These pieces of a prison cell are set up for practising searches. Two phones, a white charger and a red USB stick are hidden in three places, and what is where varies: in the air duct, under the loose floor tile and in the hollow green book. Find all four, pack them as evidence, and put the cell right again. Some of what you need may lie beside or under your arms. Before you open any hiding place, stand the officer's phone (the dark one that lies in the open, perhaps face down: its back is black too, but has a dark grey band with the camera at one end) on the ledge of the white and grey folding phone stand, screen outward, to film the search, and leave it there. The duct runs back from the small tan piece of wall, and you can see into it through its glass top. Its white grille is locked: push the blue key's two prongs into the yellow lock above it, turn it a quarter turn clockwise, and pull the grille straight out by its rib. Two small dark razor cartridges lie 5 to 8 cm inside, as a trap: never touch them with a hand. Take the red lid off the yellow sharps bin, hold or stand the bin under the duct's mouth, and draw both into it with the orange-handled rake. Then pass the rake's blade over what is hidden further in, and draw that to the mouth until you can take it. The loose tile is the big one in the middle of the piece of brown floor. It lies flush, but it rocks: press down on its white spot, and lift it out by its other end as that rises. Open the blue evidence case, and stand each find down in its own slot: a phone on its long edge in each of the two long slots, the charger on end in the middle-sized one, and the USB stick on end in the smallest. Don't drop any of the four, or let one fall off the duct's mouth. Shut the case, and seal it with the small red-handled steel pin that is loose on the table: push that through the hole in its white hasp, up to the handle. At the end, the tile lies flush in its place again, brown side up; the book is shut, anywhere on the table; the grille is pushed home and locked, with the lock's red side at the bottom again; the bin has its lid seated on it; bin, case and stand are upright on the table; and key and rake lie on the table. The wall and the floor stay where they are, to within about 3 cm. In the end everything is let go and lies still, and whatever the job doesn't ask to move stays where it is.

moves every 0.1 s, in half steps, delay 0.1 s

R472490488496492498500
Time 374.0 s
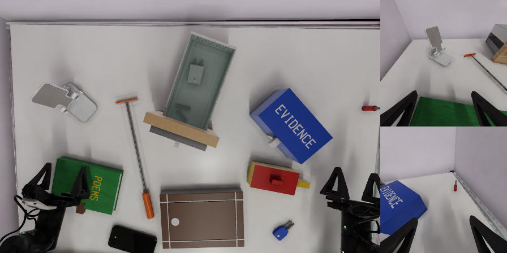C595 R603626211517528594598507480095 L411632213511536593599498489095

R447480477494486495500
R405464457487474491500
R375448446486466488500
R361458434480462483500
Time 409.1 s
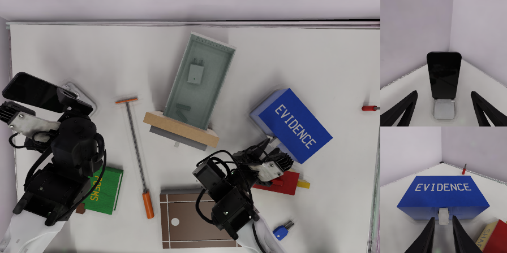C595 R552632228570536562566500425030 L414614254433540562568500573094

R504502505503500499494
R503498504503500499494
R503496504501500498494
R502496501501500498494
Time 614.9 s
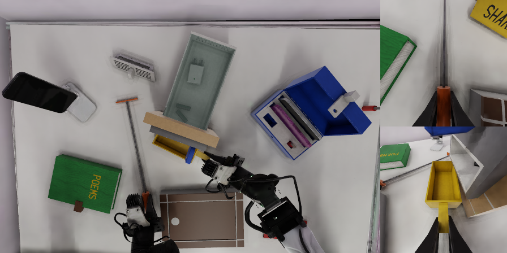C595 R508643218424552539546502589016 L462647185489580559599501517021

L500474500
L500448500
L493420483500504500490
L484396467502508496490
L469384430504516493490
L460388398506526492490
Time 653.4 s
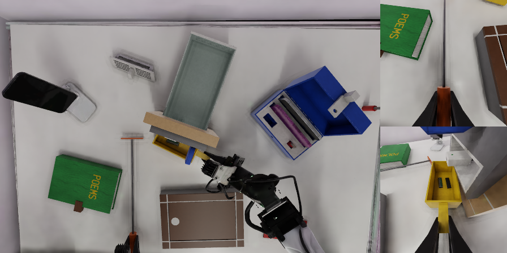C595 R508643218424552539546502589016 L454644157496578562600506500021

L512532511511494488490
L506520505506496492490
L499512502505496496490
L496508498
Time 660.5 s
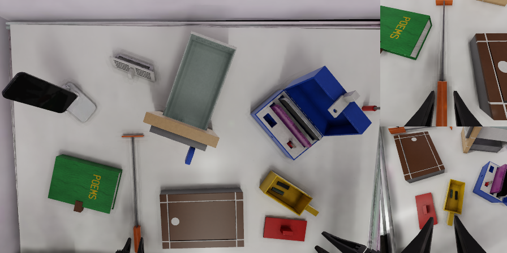C595 R574616170447582523530492595038 L456639156498575566600500502033

R498526452468488423500
R502538458473490423500
R507552465477492427500
R508558472484492431500
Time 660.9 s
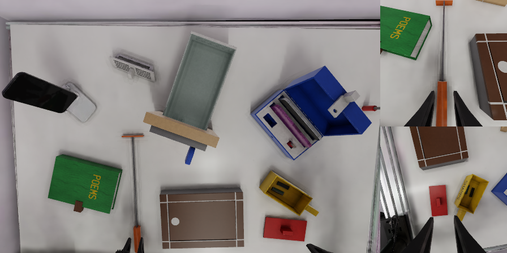C595 R569619162474596505514499599038 L456639156498575566600500502033

R512562486493496444500
R513566498498498456500
R514556507504502471500
R515554510506504480500
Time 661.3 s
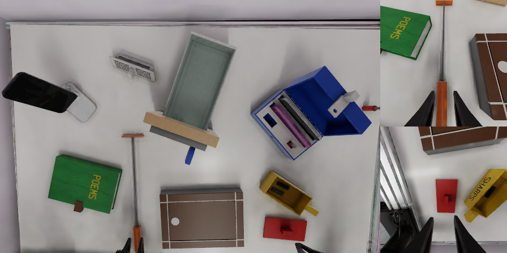C595 R568627158494600497509503600038 L456639156498575566600500502033

R512540511505502487500
R510526512506502489500
R508518511505502491500
R509516509505500491500
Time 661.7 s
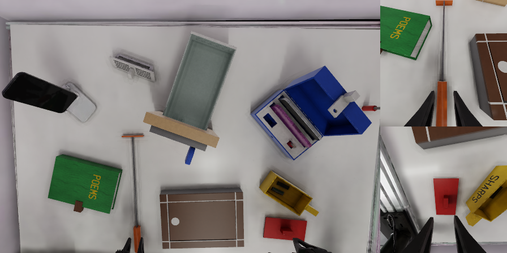C595 R568630159495600498510502599038 L456639156498575566600500502033

R510516507505500491500
R510516507505500491500
R509514505503500490500
R505510503502500492500
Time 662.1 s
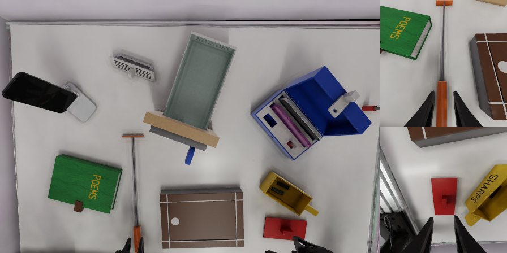C595 R569631159498600499511501599038 L456639156498575566600500502033

R504504502
hold
hold
hold
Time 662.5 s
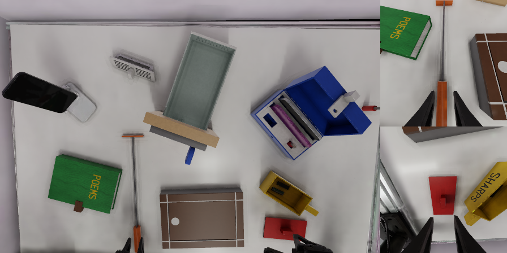C595 R570632160500600500511500599038 L456639156498575566600500502033

hold
R499522497
R498540499
R498552499
R494538503
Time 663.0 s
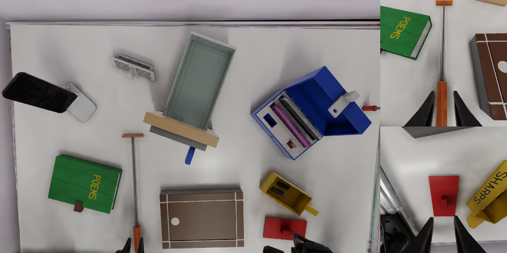C595 R571636158502600498511501599038 L456639156498575566600500502033

R490530511
R487524511504502505500
R491526509
R493524505
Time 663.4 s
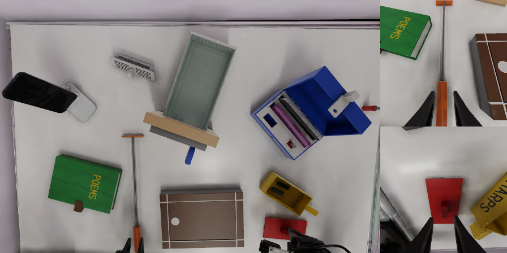C595 R570641159501600499511501599038 L456639156498575566600500502033

R493520505
R493520505
R494520503
R494518503
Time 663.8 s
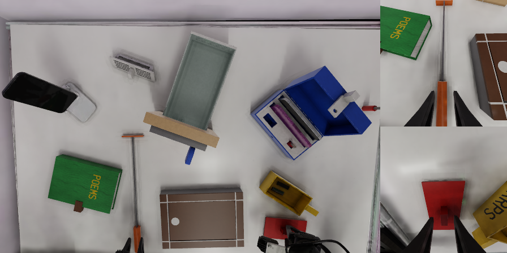C595 R570644159501600499512500599038 L456639156498575566600500502033

R494512503
R494506503
R495502502501498503462
R497502501499498502462
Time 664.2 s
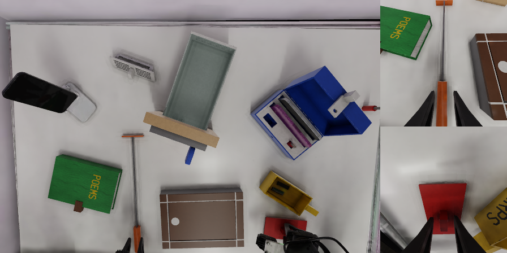C595 R570645160500600500512500599023 L456639156498575566600500502033

R497502501499498502478
R498502499500498500489
R498502499500498500489
R498500499500498500489
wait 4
R501476498
R501452498500502500490
R514408498499518502490
